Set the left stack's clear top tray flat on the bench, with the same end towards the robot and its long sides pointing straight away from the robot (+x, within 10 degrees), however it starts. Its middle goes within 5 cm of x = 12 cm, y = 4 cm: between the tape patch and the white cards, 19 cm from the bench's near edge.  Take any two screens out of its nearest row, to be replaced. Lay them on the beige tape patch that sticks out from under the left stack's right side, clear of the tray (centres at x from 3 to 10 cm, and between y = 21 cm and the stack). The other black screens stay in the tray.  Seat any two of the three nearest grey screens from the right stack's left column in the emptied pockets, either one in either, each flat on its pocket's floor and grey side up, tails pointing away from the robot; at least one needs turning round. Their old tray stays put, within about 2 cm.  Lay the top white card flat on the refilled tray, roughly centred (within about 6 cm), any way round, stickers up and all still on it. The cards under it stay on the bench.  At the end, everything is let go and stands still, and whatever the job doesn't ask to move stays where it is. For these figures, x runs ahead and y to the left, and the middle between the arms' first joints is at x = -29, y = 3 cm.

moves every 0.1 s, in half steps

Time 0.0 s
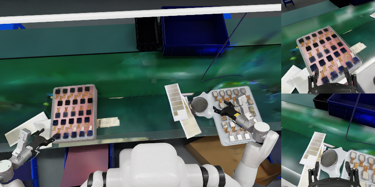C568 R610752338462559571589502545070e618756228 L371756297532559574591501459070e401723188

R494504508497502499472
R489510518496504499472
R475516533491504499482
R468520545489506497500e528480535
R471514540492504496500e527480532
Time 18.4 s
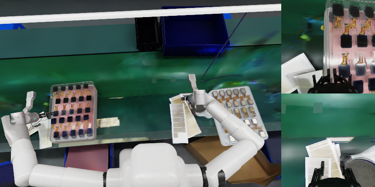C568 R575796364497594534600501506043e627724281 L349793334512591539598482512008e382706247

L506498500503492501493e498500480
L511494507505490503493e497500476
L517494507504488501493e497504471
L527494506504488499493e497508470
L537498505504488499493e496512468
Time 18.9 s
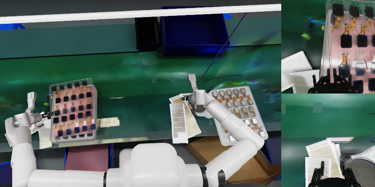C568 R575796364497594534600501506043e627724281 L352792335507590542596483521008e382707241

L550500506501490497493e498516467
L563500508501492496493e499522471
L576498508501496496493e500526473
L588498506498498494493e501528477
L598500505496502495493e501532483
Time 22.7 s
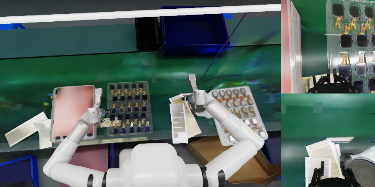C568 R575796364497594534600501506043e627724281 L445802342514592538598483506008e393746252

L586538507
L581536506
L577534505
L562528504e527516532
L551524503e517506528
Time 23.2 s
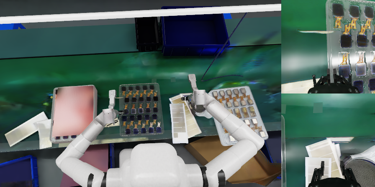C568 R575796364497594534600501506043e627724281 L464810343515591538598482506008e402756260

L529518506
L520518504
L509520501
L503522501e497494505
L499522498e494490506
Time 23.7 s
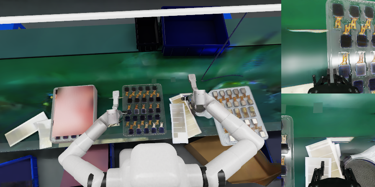C568 R575796364497594534600501506043e627724281 L468815344515591538598481505008e404756262

L494516500
L495506504
L497502503
hold
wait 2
L498500501500498500514
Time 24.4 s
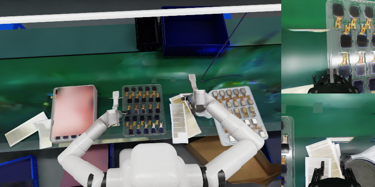C568 R575796364497594534600501506043e627724281 L467816344515591538598482506009e403756262

L498500501500498500510
L500496500500500500506
L499494498
L499488498
L499486498e490482509
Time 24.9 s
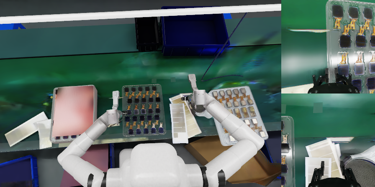C568 R575796364497594534600501506043e627724281 L468815344515591538598481506017e403755263

L498484501e489480512
L496484501
L499492498
hold
hold
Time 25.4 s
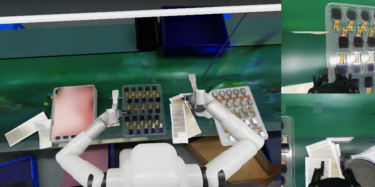C568 R575796364497594534600501506043e627724281 L467812344515591538598481506017e401753264

hold
L503500495501508502525
L506498492501516502525
L516494485502536506516
L523490480502552508500
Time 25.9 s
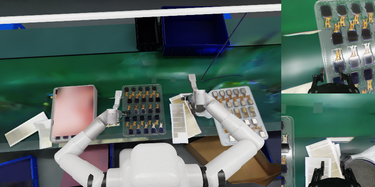C568 R575796364497594534600501506043e627724281 L470812342520591535598484486041e400751264

L526486477504560507500
L524486476504562507500
L520490477502552508500e487462519
L517490482502544506500e487458525
L512490486504542505500
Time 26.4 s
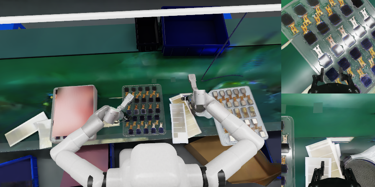C568 R575796364497594534600501506043e627724281 L477809336531592526580490441041e398743269

L512492486504538505500
L514496483502536506500
L516496483501538504500e493446531
L514496483501540504500e494436533
L507494487504540507500
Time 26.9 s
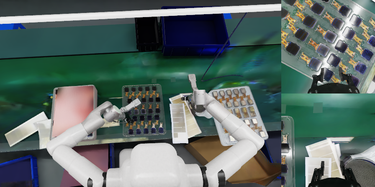C568 R575796364497594534600501506043e627724281 L481808331535592515554493416041e397733275

L512494484504544505500
L518496478503548503500
L520498475504556505500
L523500472504564505500
L524500470506570505500
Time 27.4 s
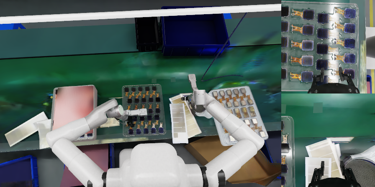C568 R575796364497594534600501506043e627724281 L486807324537593499504498400041e400723283

L522502468505572503500
L520504469504572505500
L517504474504572505500
L518504476506572505500
L514508479506572505500
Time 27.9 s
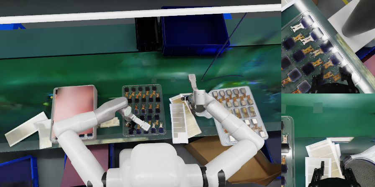C568 R575796364497594534600501506043e627724281 L491808316527594481440501420041e409716293

L512508477506572505500
L511508480506572505500
L509508482506572505500e560470538
L510510484506570505500e563466535
L503508491506558505500
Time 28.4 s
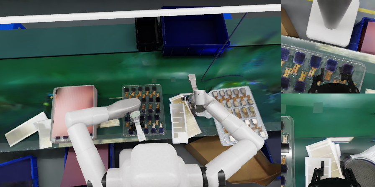C568 R575796364497594534600501506043e627724281 L494810310509596474404502473041e423711302

L505506490503546503500
L502504493503530503500
L503504495503518501500e531472511
L499502498501508502500e523472507
L496500501
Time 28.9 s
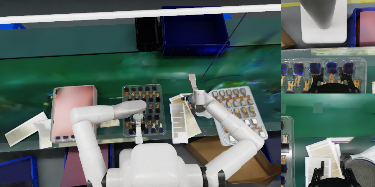C568 R575796364497594534600501506043e627724281 L494811309502597475400500493041e429707304

hold
hold
hold
L499504503
L499508503
L500508500
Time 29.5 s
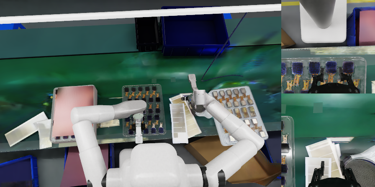C568 R575796364497594534600501506043e627724281 L494812309501597475400500493041e430707304

L499510498500502500500e514490504
L499512498e516488504
L496508501
L498506501
L501506502
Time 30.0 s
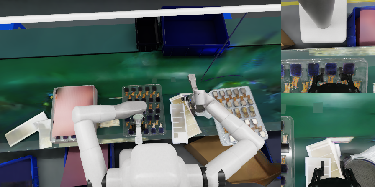C568 R575796364497594534600501506043e627724281 L494814309501597475400500494041e431706305

L502508499
L501508497
L501508497
L500508500
L499508498
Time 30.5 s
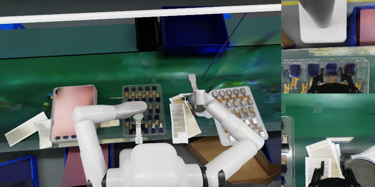C568 R575796364497594534600501506043e627724281 L494815310501597475400500494041e432707305

L499508498
L501508497
L501508497
L501508497
L500500500
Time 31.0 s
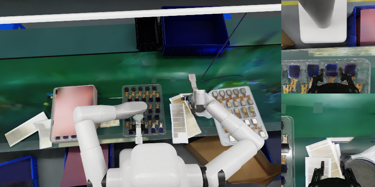C568 R575796364497594534600501506043e627724281 L494816309501597475400500494041e432707305

hold
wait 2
L500502500500500500480
L500502500500500500480
L502500499500500500487
L500500500500500500490
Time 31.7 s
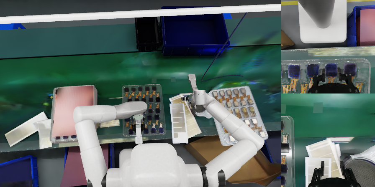C568 R575796364497594534600501506043e627724281 L494816310501597475400500494033e432707305

L500500500500500500490
L500500500500500500490
L500490500
L500478500
L493472504502508499490
L485472511504514499490
L463480522510532497490
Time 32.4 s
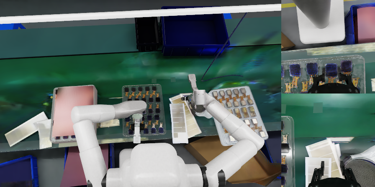C568 R575796364497594534600501506043e627724281 L491812311500597477400500503033e430704304

L446488529513548496490
L434492531511554496490
L428492533511558496490
L432494531510554499490
L439496527504548501490
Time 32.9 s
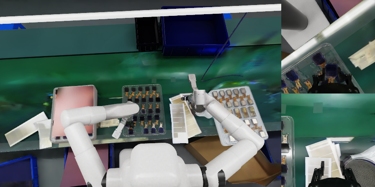C568 R575796364497594534600501506043e627724281 L474811320493599489415499552033e421702300

L449496524500544500490
L454500521498538501490
L461502516499530503490
L468502512497526503490e495498497
L474502512497524503490e505486503
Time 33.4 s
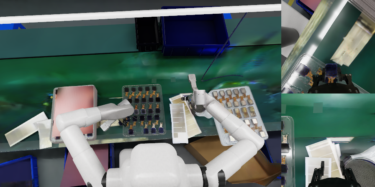C568 R575796364497594534600501506043e627724281 L464811325488599491436499577033e415705297

L469500516498522507490
L471500515497522505490
L471500513497522505490
L467500514496524508490e526460509
L465502517496526508490e535452512
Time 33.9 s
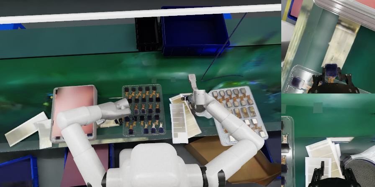C568 R575796364497594534600501506043e627724281 L457812328482598491455500589033e419700299

L460498525499530509490
L459500523497532509490
L471510515498522507490
L482518510499510504490
L492520502
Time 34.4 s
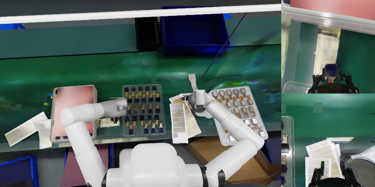C568 R575796364497594534600501506043e627724281 L450814332475597493472500596033e425695301

L497520499e485530500
L499512498e485526498
L503506495
hold
hold
hold
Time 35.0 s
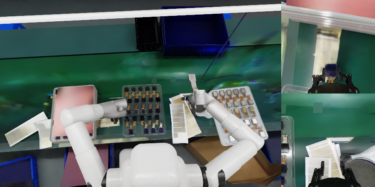C568 R575796364497594534600501506043e627724281 L450816332475597493473500596033e423699301

L500500500499500498514
L500500500500500500510
L501498502500500500506
hold
L501488502e490500495
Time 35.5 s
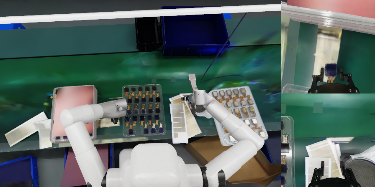C568 R575796364497594534600501506043e627724281 L450816332475597493473500596042e423699300

L501476502e487492491
L517476493501490497500
L528478489503482497500
L541488485504476492500
L547496481503472491500
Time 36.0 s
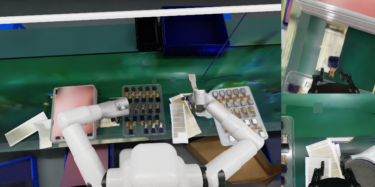C568 R575796364497594534600501506043e627724281 L456811330479598492459498591042e419701299

L544500480501474491500e505502503
L536498487503480495500e512490505
L532496490505480496500
L534496487505478496500
L540496486503478495500e528470510
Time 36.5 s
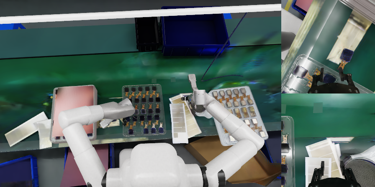C568 R575796364497594534600501506043e627724281 L466811326487599491439499579042e420701300

L541496485503476495500e537462512
L539494490504472499500
L543496484504470499500
L553498482502466499500
L558498478499462498500e526504511
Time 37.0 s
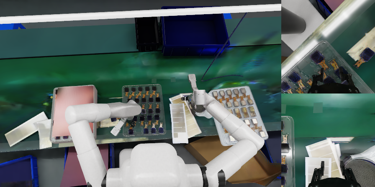C568 R575796364497594534600501506043e627724281 L478810321493599489418500557042e430694302

L564500478498458501500e527514513
L577504470494454500500
L582506468490452501500
L583506470489448504500
L578506474489452504500e534538515
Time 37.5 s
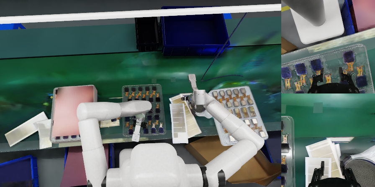C568 R575796364497594534600501506043e627724281 L497811313498598480401500514042e440698306

L570506476490458503500e524542511
L550506480492470500500
L532504488496484499500
L515502495497492499500
L506500498
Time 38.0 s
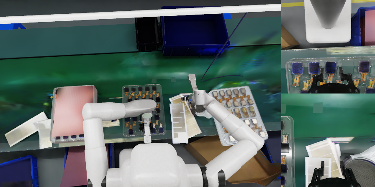C568 R575796364497594534600501506043e627724281 L507811310502597475400500494042e444703308

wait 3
L502504499
L502508499
L499510498
L499510498
L500512500
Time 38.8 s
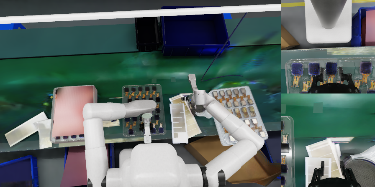C568 R575796364497594534600501506043e627724281 L507813310502597474400500494042e444704308

L500510500
L498510501
L498508501
L497508499
L499508498
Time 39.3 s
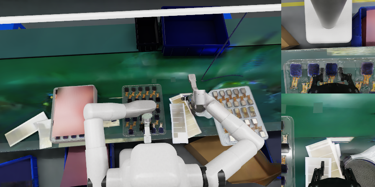C568 R575796364497594534600501506043e627724281 L507815310502597474400500494042e444706308

L500508500
L498508501e496516501
L498508501e496516499
L502506499
L501506502
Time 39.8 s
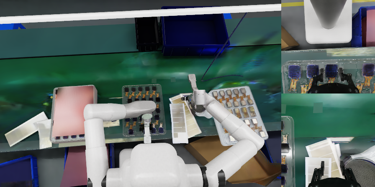C568 R575796364497594534600501506043e627724281 L507816310502597474400500494042e444708308

L501506502
L500500500
hold
L500498500
L498498501
L500498500
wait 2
L500498500500500500480
L500498500500500500480
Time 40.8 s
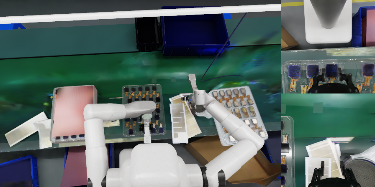C568 R575796364497594534600501506043e627724281 L507816310502597474400500494034e444708308

L500500500500500500487
L500500500500500500490
L500500500500500500490
L500500500500500500490
L498488501
L498476501
L489472504502508499490
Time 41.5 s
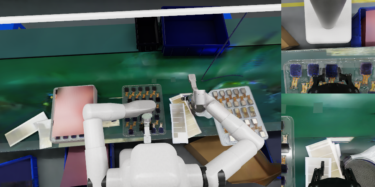C568 R575796364497594534600501506043e627724281 L506813310502597474400500495033e442706307

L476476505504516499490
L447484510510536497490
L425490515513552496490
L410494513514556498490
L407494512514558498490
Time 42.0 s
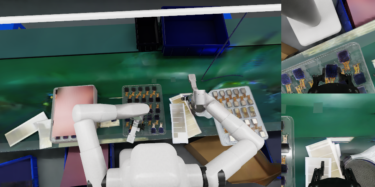C568 R575796364497594534600501506043e627724281 L490810314496599486407501536033e432700304

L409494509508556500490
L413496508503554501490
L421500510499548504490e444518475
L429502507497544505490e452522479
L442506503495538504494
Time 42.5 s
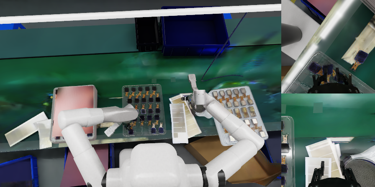C568 R575796364497594534600501506043e627724281 L469809318488599492434498575023e418701298

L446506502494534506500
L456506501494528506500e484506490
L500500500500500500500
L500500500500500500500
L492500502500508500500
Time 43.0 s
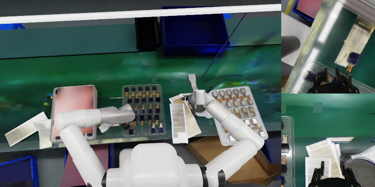C568 R575796364497594534600501506043e627724281 L464810318485599493446498584022e415702297

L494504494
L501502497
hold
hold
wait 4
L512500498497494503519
